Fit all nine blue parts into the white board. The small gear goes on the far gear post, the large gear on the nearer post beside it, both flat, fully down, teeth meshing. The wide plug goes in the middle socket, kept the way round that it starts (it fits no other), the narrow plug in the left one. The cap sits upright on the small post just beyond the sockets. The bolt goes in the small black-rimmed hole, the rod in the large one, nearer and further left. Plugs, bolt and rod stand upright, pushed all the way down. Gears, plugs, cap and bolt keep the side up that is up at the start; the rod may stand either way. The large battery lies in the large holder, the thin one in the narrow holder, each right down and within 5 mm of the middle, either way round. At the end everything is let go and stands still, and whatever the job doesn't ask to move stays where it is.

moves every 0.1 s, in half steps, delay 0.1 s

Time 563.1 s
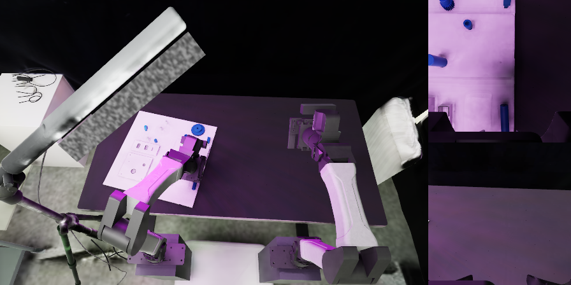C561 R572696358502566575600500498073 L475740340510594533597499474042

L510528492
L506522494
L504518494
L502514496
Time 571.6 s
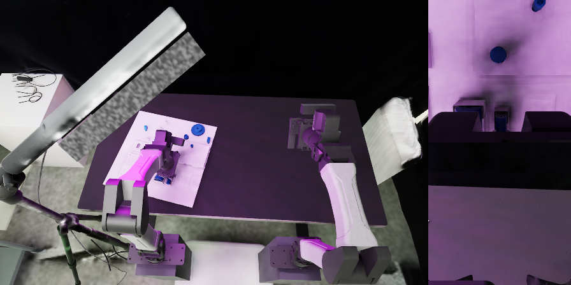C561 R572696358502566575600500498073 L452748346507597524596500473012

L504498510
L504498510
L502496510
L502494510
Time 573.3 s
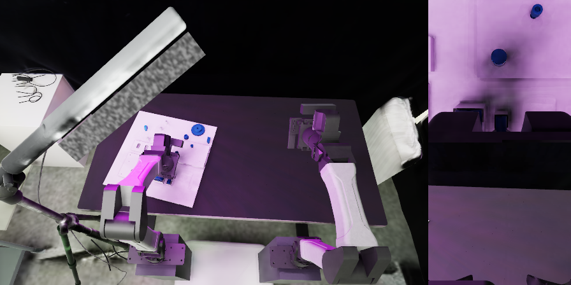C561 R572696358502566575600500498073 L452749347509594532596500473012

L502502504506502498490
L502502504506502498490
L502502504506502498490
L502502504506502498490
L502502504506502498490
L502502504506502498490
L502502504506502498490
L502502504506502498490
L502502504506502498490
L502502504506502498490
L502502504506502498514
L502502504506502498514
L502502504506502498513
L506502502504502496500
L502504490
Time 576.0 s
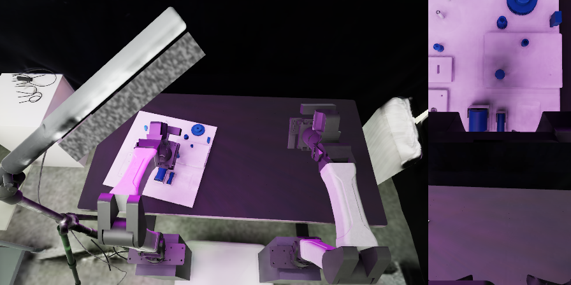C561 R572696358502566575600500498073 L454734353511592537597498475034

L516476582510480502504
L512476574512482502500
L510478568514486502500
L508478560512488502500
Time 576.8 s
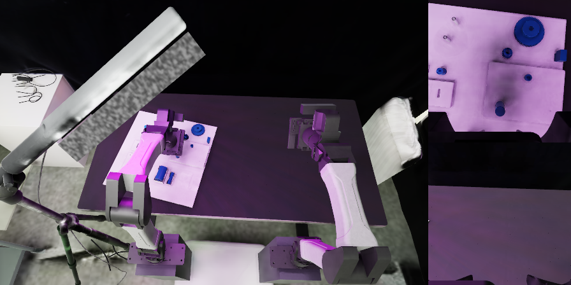C561 R572696358502566575600500498073 L457734365508591540599498484042

L501502524504496504500
L501502524506496504500
L501502522504496504500
L500500516
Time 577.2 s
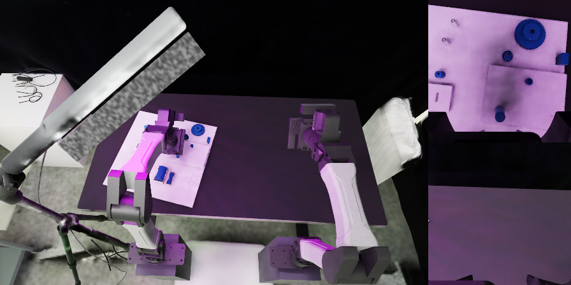C561 R572696358502566575600500498073 L457735367508591540599498485042

L500500514
L500494514504498504500
L500492514504498504500
L500492514504498504500
L500492514504498504500
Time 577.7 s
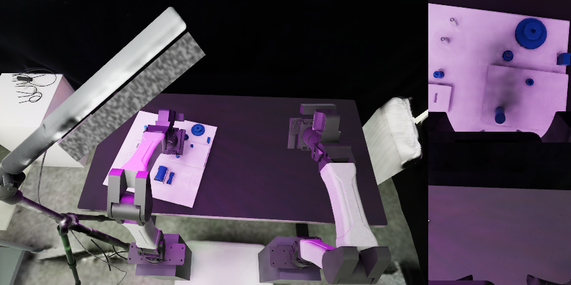C561 R572696358502566575600500498073 L457736367508592539599498485042

L500492514504496504500
L500492514
L500490514
L500490512
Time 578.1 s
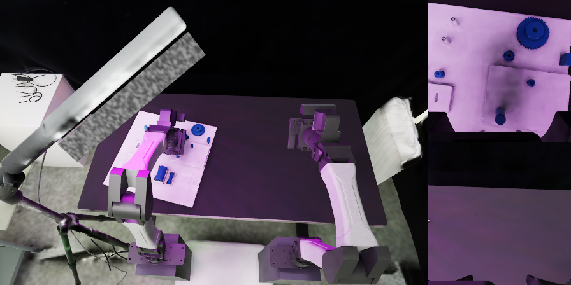C561 R572696358502566575600500498073 L457737367506592540599500486042

L500492508
L500496504
hold
hold
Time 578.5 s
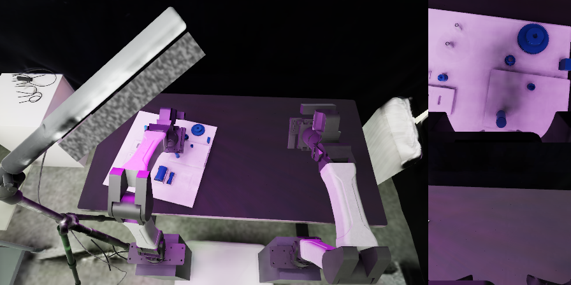C561 R572696358502566575600500498073 L457735369505591541599500487042

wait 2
L502514504
L502526508
L502530506
L500532496
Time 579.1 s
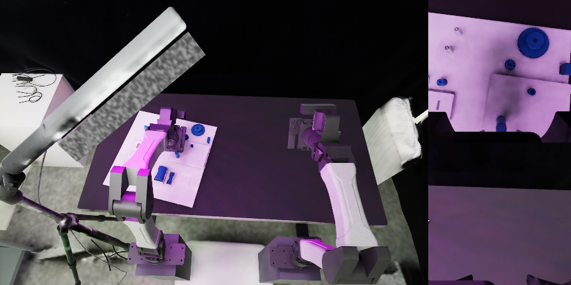C561 R572696358502566575600500498073 L458737371506590543599500487042

L500532492
L500534488
L500538482492502500500
L499542478490502500500
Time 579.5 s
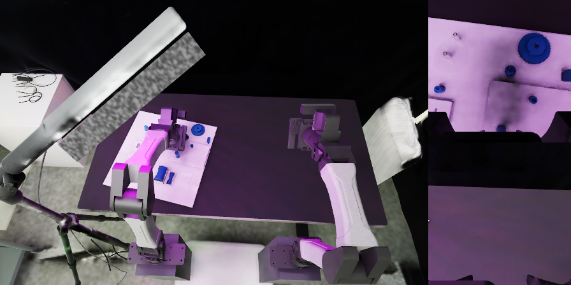C561 R572696358502566575600500498073 L458739374506589545599500487042

L499542478490502500500
L497538476492500500500
L497532476492500500500
L497526474492500500500
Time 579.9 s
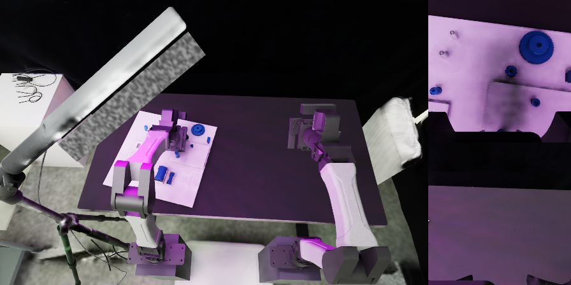C561 R572696358502566575600500498073 L458741374506589545599500487042

L497522476492500500500
L497522476492502500500
L497522476492502500500
L498516482494500500500
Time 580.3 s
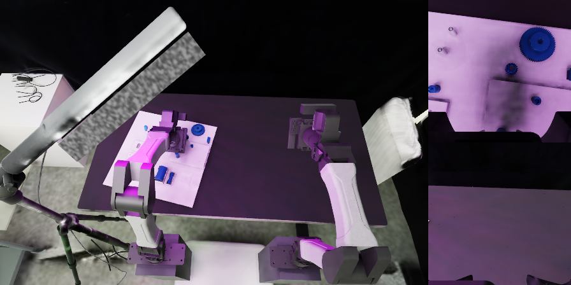C561 R572696358502566575600500498073 L458743373506590543599500487042

L498508490
L500502496
hold
hold
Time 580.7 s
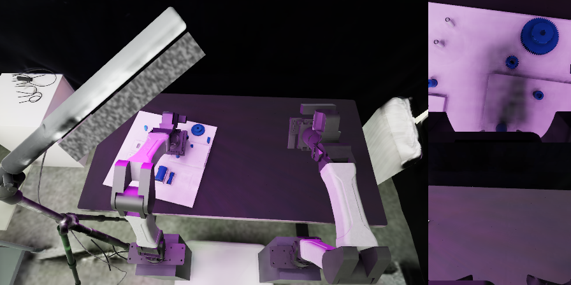C561 R572696358502566575600500498073 L458744371505591542599500487042

hold
L500500500500500500460
L500500500500500500460
L500500500500500500473
L500500500500500500487
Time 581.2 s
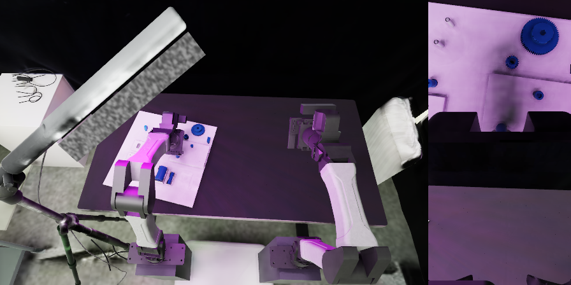C561 R572696358502566575600500498073 L458744371505591542599500487013

L500500498500500500487
L500500498500500500487
L500478508504500500490
L502456518508500500490
L503440520510500500490
L503426522510500500490
L476418511508492498490
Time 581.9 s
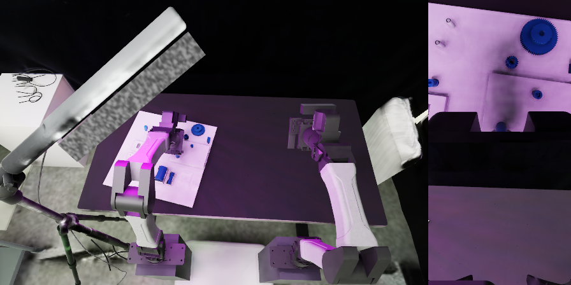C561 R572696358502566575600500498073 L458743371505591540599500487013

L450412501508484498490
L430430494506478498490
L418450496506472498490
L420468488502472498490
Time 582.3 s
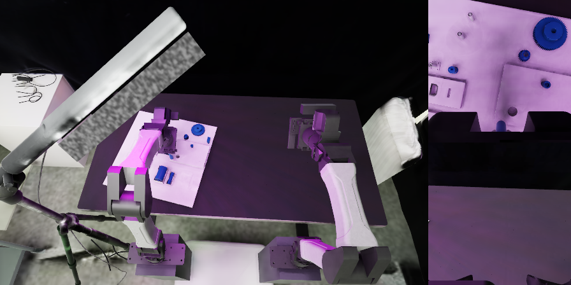C561 R572696358502566575600500498073 L450736367502593537600500494013

L444474490502480498490
L440476486502480498490
L431478480500478498490
L419480474498474498490
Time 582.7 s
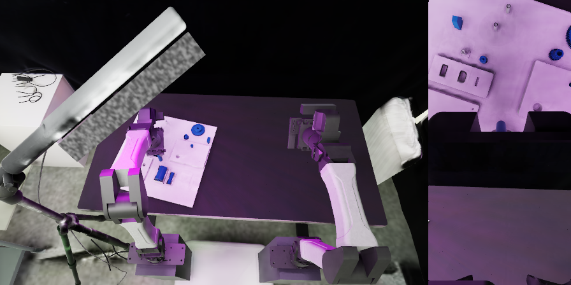C561 R572696358502566575600500498073 L440736365498594534600500507013

L413484474498472498490
L415484480498472500490
L417484482498474500490
L444484494500484500490
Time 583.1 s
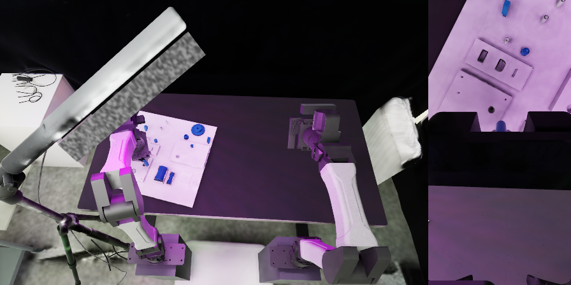C561 R572696358502566575600500498073 L426736359494596529597499523013

L446486497502486502490
L448488501502486502490
L446490499500486502490
L448492499500486502490
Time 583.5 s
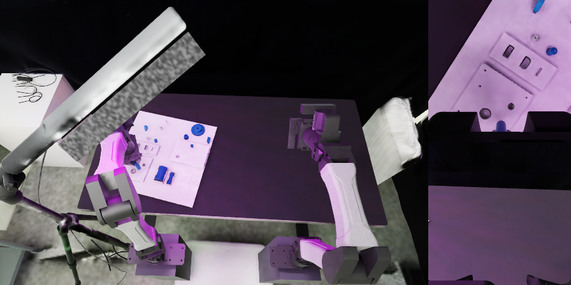C561 R572696358502566575600500498073 L418737356492596526595499532013

L462490505502492502490
L474494507502496502490
L484500508
L486504508500500502490
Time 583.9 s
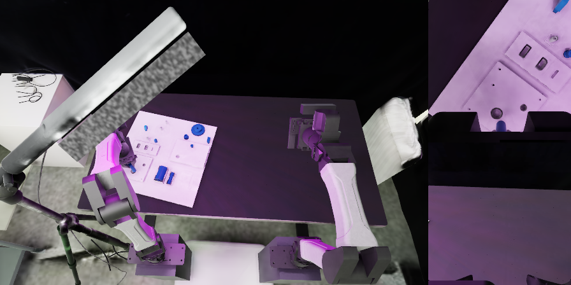C561 R572696358502566575600500498073 L414738355491597524593499537013

L486508506
L488512502
L488514500
L490516494
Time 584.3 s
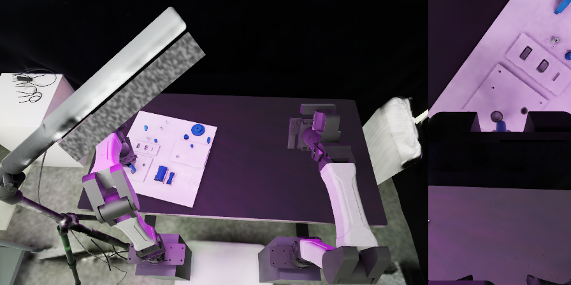C561 R572696358502566575600500498073 L414739355491597525593499537013

L490512494
L490504496
L490502498
L490502498
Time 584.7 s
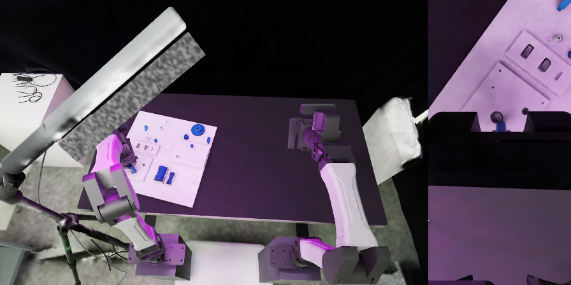C561 R572696358502566575600500498073 L414740355491597524593499537013

L490502498
L490502498
L494502500
hold
hold
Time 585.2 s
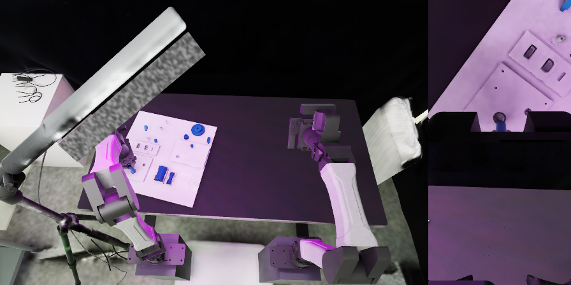C561 R572696358502566575600500498073 L413741355491597524593500537013

hold
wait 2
L496502502502498500490
L494506504506500502490
L496512502
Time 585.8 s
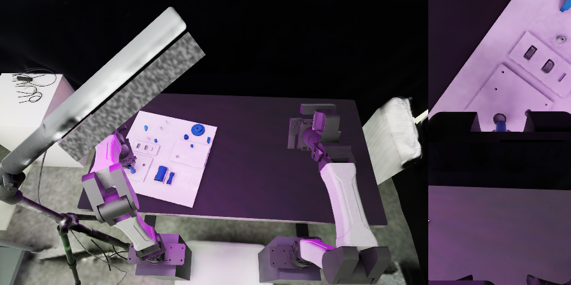C561 R572696358502566575600500498073 L412741355490596525593500537013

L500514494
L502510494
L502510496
L502504496
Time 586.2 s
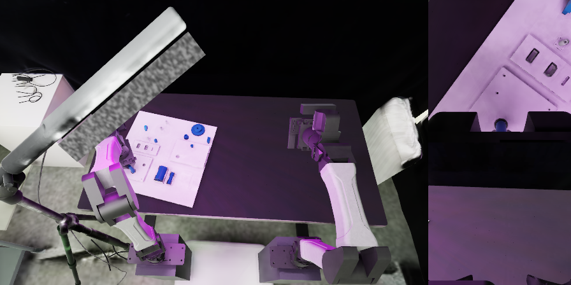C561 R572696358502566575600500498073 L412743356489596527593500537013

L500498496
L500496496
L500496496
L500498498
L502498498
L500496498
L500498498
L500498498
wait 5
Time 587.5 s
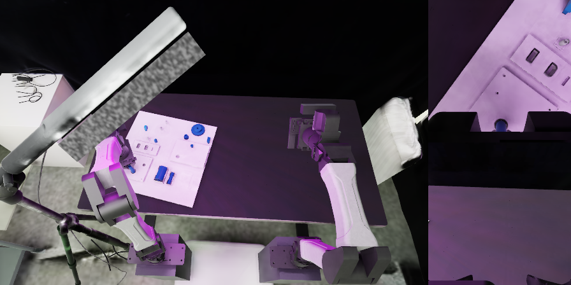C561 R572696358502566575600500498073 L412743356489596527593500537013

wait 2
L500502500
L498504502498498500490
L498506502
L498506504
L498506506
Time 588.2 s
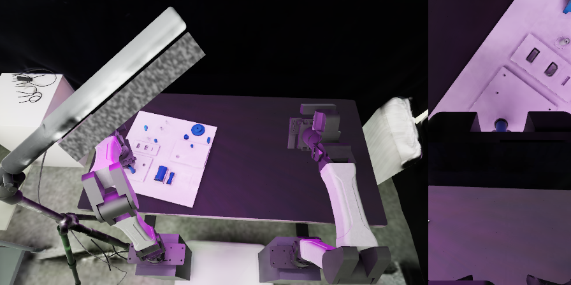C561 R572696358502566575600500498073 L412743356490596526593500537013

L498506506
L498504506506498502490
L498502504514500506490
L500502502518500507490
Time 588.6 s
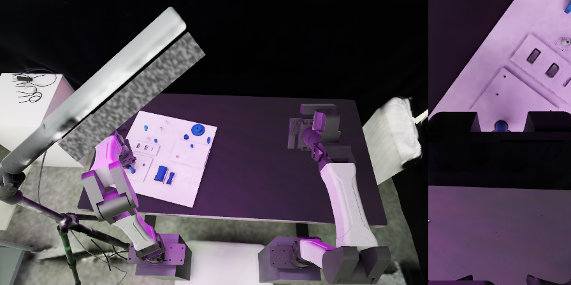C561 R572696358502566575600500498073 L411744356490596526593500537013

L502498498520498507490
L502500496520500507490
L502500496522500507490
L504502494516498506490
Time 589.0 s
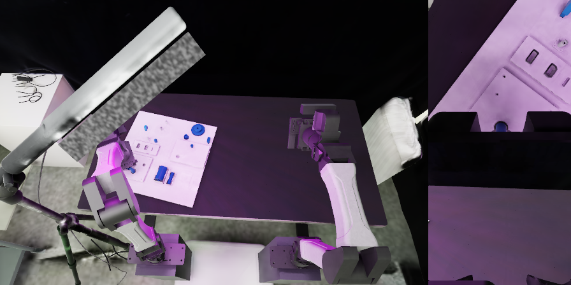C561 R572696358502566575600500498073 L412744356487593535593500537013

L504504494510500504490
L502504496
L502504496
L502504496
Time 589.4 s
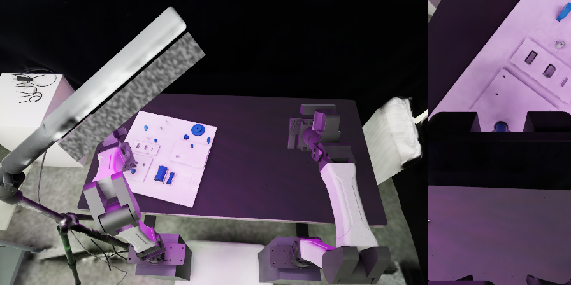C561 R572696358502566575600500498073 L412744355485591539593499537013

L502502496
L502502496
L502502496
L502502496
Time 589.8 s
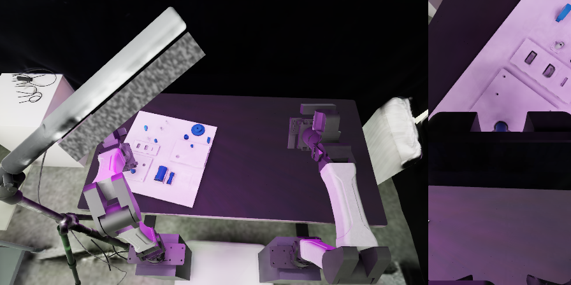C561 R572696358502566575600500498073 L412744355485590540593499537013

L502502496
L502502498
L502502498
L502502498
L502502498
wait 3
L502502498498500500519
L502502498498500500518
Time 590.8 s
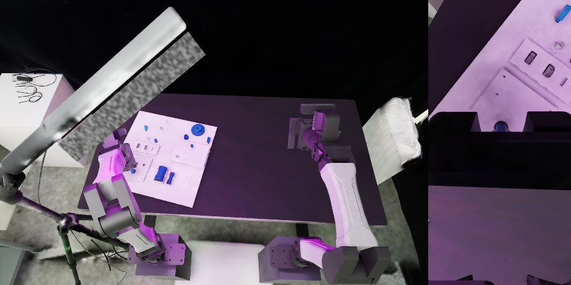C561 R572696358502566575600500498073 L412744355485590541593499537013

L502502498498500500517
L500496504
L498496506
L498496506
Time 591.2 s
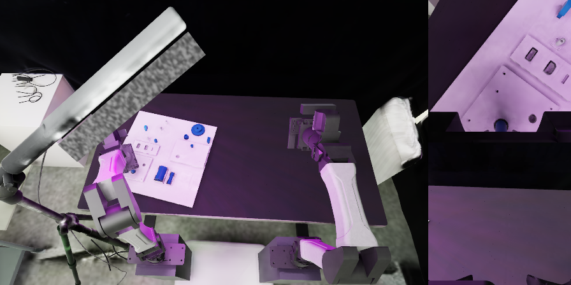C561 R572696358502566575600500498073 L412745354485591539593500537031

L496496506
L494464512506498502500
L493432520510498504500
L503406530514502506500
L511388540518506505500
L537416545514514506500
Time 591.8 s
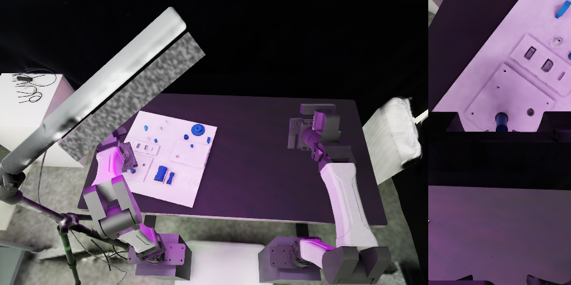C561 R572696358502566575600500498073 L413739353485592537593500537031

L563454550512520504500
L579484546506524500500
L583492542504524498500
L581492544504522498500
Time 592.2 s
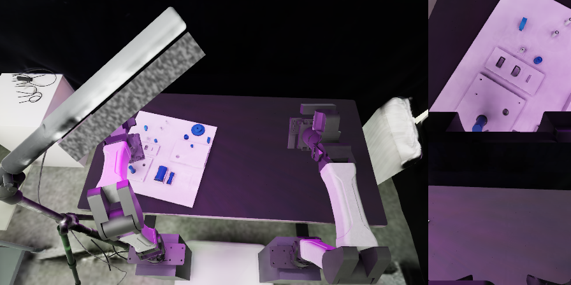C561 R572696358502566575600500498073 L422733359489590542597501525031

L581492546504522498500
L581490546504522500500
L581490546504522500500
L581490546504522500500
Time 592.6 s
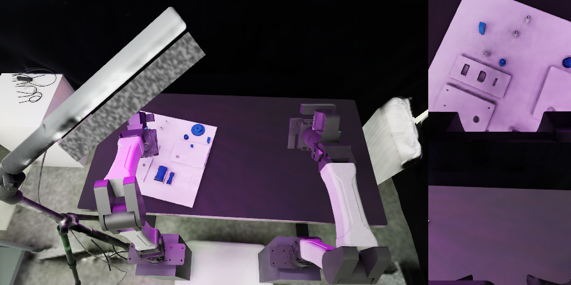C561 R572696358502566575600500498073 L436734365495590543599500510031

L581492544502524498500
L583492544502524498500
L585492544504524498500
L587492544504526498505
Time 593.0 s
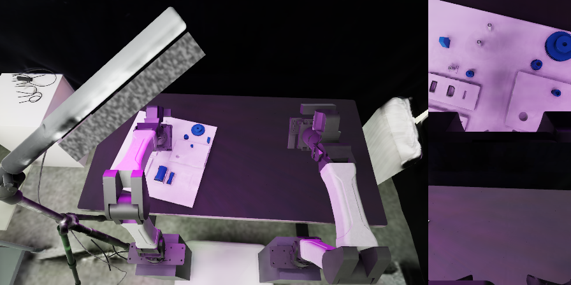C561 R572696358502566575600500498073 L450734371502591542600500495031

L589492542504526498505
L585492542504526498500
L559494530502518498500
L549500527502516498500
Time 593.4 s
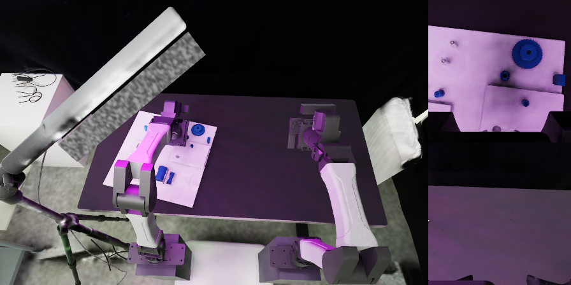C561 R572696358502566575600500498073 L462734376506590542599501484036

L545506525502514498500
L551508525502516498500
L551508523504514498500
L537500521504512496500
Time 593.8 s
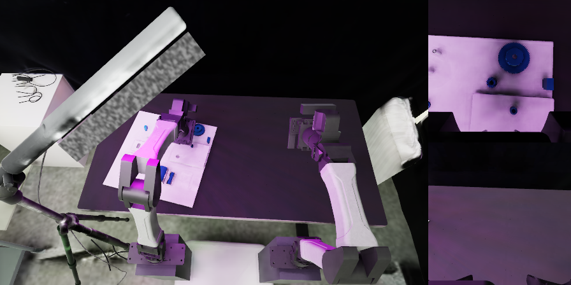C561 R572696358502566575600500498073 L467736378508591540598501478036

L526502517504508496500
L520504515504506496500
L520510511504504496500
L520514507
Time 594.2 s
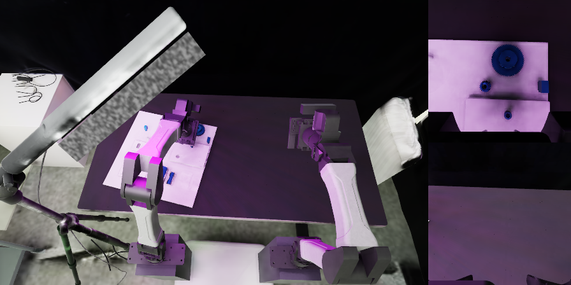C561 R572696358502566575600500498073 L469737379509591541597501476036

L518520502500504498500
L516528496
L514530492494502500500
L512526492494502500500
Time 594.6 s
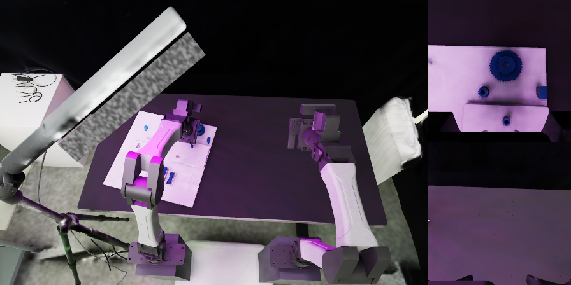C561 R572696358502566575600500498073 L470738381510590543597501476036

L512520492
L512514494
L512514494
L512514494
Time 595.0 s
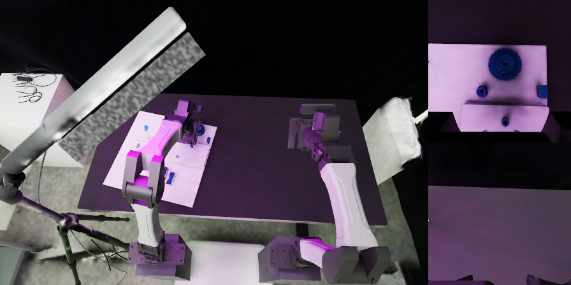C561 R572696358502566575600500498073 L471739381510590542597501475036

L510512494
L504508496
L502504498
hold
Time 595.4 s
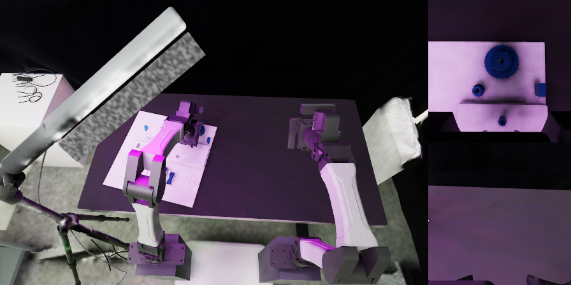C561 R572696358502566575600500498073 L472741380510591541597501474036

hold
hold
L504510504
L506518508500500498500
L506520506
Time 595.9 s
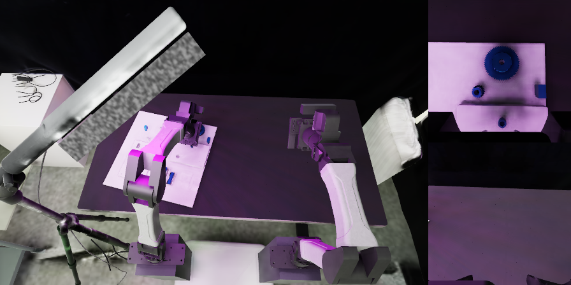C561 R572696358502566575600500498073 L472741381510590541597501475036

L504520502
L504516502
L506514502
L504516502
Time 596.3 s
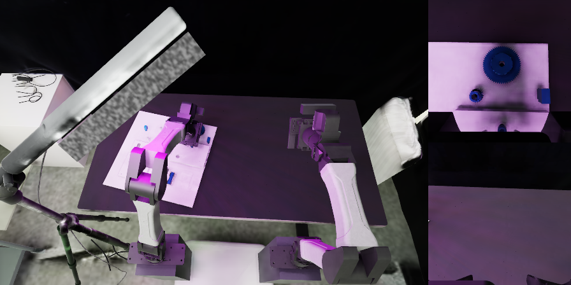C561 R572696358502566575600500498073 L472745382510591541597501475036

L504518500
L502512500
L502506498
hold
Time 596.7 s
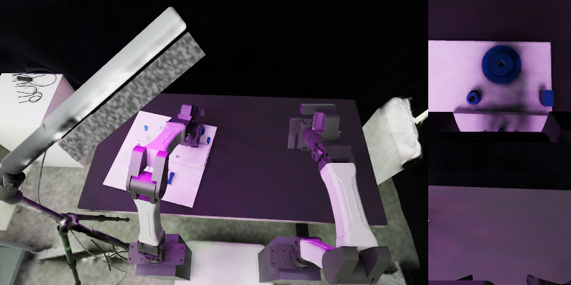C561 R572696358502566575600500498073 L472747382510591541597501475036

hold
hold
L504500500500502498464
L502500500500502498464
L502500500500502498479
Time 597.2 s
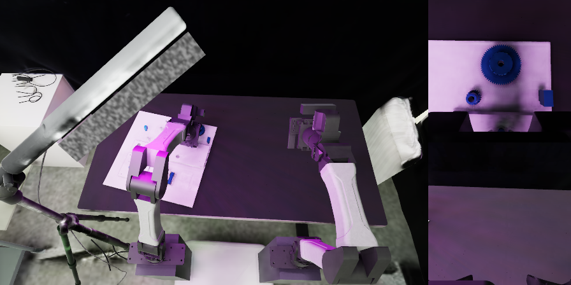C561 R572696358502566575600500498073 L473747382510591541597500475016

L502500498498502500491
L502500498500502500491
L502500500500502498491
L502480508502500498491
L504458516506500498491
L506444518508500498491
L507432520510500496491
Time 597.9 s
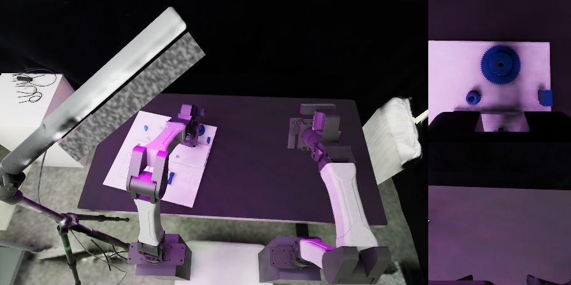C561 R572696358502566575600500498073 L473746382510591540597500475010

L484420512508496496491
L464408505506490496491
L444422492504484496491
L426438492508476498491
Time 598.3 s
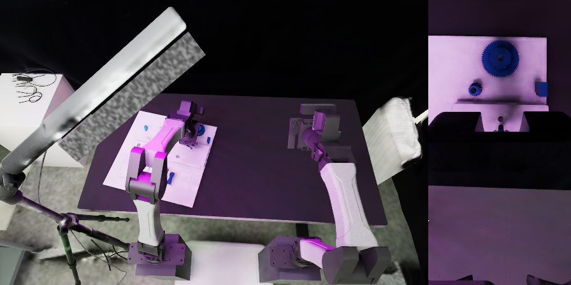C561 R572696358502566575600500498073 L471742379510593535597499476010

L414454486506474500491
L435470482502480502491
L433478476498480502491
L425478474498476502491
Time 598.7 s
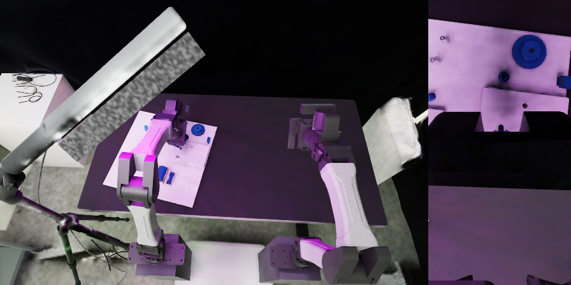C561 R572696358502566575600500498073 L460739377507593535599498486010

L417474470498474502491
L407470473500472502491
L409470473500472502491
L413472472500474502491
